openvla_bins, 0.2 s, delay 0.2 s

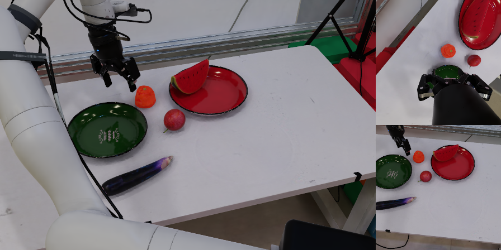R -191 -105 1163, 17 77 61, 85 21 -49, 88. Camera 813, 0 -73 -69

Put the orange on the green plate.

139 123 134 135 131 142 254
